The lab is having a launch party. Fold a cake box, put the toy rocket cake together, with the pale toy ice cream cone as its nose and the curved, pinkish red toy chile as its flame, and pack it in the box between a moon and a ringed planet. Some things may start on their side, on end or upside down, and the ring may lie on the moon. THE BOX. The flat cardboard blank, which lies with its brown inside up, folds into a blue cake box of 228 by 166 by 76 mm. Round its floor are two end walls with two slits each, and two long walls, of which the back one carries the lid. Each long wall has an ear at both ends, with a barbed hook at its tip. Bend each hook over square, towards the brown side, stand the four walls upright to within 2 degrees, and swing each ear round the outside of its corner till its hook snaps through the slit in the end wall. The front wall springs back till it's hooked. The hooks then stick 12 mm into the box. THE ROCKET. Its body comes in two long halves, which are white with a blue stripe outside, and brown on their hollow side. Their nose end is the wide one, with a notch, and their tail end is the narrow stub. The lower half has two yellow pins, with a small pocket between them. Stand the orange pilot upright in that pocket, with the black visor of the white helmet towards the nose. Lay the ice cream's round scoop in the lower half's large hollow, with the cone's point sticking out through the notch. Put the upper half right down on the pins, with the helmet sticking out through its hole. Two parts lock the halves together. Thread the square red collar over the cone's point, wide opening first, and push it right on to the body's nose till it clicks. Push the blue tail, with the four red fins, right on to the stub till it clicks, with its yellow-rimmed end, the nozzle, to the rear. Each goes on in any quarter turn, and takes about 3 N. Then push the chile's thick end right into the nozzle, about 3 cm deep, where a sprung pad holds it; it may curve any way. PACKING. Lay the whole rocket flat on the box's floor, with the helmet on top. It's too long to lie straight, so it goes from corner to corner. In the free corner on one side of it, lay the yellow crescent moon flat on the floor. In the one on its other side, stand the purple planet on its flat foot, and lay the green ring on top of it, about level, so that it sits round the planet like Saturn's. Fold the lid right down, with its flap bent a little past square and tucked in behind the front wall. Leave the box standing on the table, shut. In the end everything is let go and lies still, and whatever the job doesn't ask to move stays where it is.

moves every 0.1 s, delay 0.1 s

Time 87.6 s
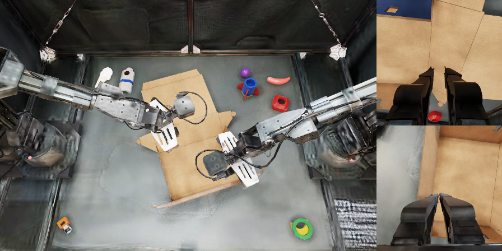C564 R514687302461591483542501409000 L483687334536591519458497591013

R484507529498507500500 L489502533495498507506
R485507528498507500500 L488504532495497507500
R490513518499505500500 L487503531494497506506
R493518509 L486502531493498505506
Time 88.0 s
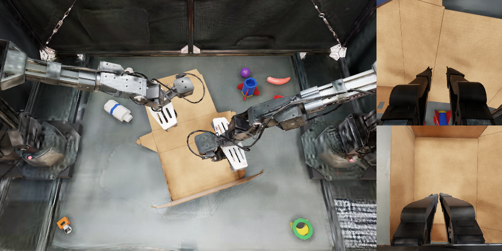C564 R510688313459590486533500406000 L479687349528595516455499589020

R496522501 L486501531492499504500
R500527500 L486500531491499503506
R501529500 L486499530491500502505
R503530499 L486498529490500501500
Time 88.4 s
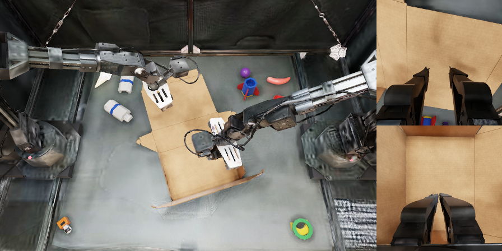C564 R508694315457589486533501405000 L474687362525597508454505589028

R503528498 L485497528490500499506
R503528498 L485496528490500497506
R503528498 L487495527491501496500
R504524498499501497500 L487493527492501494506
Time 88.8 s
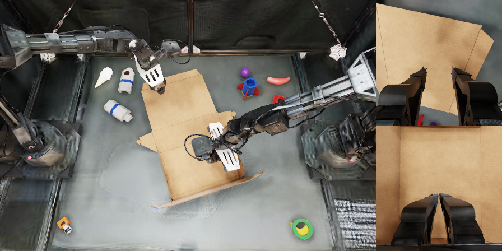C564 R508702315457589486533500406000 L468686375527596498455514588034

R505519498499501497500 L487491527492501492506
R506516498500500497500 L488492525493501492500
R506516498500499497500 L488500516491504491500
R507515498500499497500 L488507506489507491500
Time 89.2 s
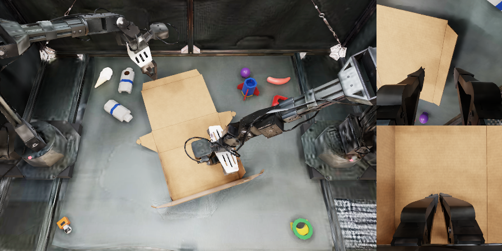C564 R508707315458590486532500405000 L462683387536593491459525588040

R507513498499500497500 L493508499490506494500
R506511498 L497512491491504496500
R506512499500500497500 L501513486492505496500
R506511498500499497500 L502513484493505497500
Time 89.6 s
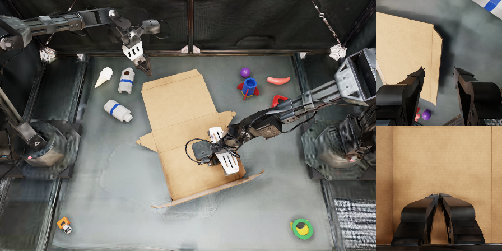C564 R509709314459590485533499405000 L459686391543588481466535587040

R506512499500499496500 L500512485493504498500
R506512498500500497500 L501510485494503498500
R507513498500500496500 L503509486495502499500
R508513498500499496500 L504510486496502500500
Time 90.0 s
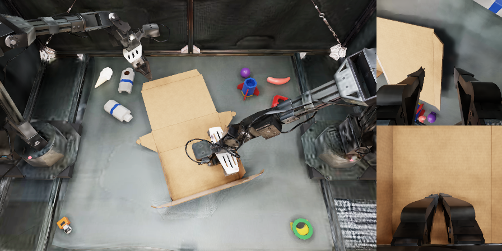C564 R508709315459590485533500406000 L459689390545586476470539587040

R508514499500500496500 L505510486497502500500
R509515498500499496500 L505509485497502500500
R508514498500499496500 L505506486496502500500
R508513498500499496500 L504504486496502500500
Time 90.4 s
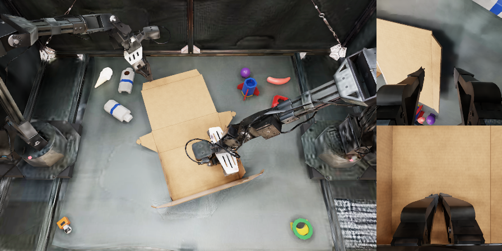C564 R508709315458590485533500406000 L459691389545586476470540587040

R508513498500500495500 L504502486497502500500
R508513498500500495500 L504501487498502500500
R509514498500500495500 L504501487497502500500
R509514498499499496500 L503501488498502500500
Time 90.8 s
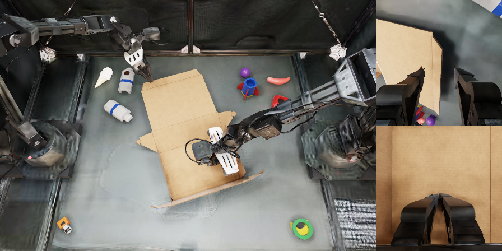C564 R508709315458590486533500405000 L459692389545586475470541586040

R509514498499499495500 L502500492
R509514498500500495500 L501500495
R509514498500500495500
R510514498500499495500
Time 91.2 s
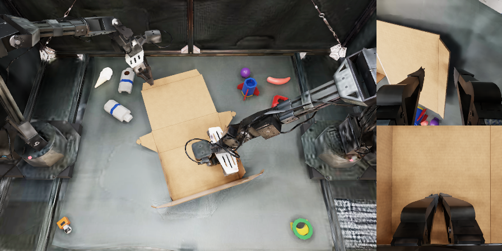C564 R508709315458589485533500405000 L460692386545585473471542586040

R509513499500499496500
R510514498500499495500
R509514498500500495500
R509514498500500495500
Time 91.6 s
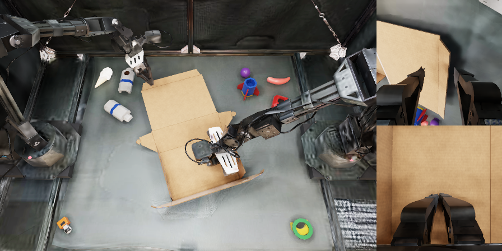C564 R508709315458589485533500406000 L460692386545585473471542586040

R509513498500500496500
R509513498499499496500
R509513498500499495500
R510514498500500495500
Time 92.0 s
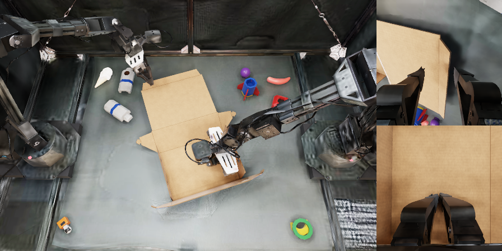C564 R508709315458589485533500406000 L460692386545585473472542586040

R510514498500500495500
R509513498500499495500
R510514498500499495500
R509514498500499495500 L502502500
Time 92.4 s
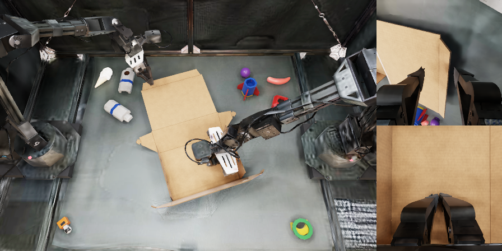C564 R508709315458589486533500405000 L460692386545585473472542586040

R509513498499499495500 L504505499
R510514498499499495500 L507510498
R510514498500500495500 L508514498
R509513498500500495500 L507516498499501501500
R509513498500499495500 L506514498
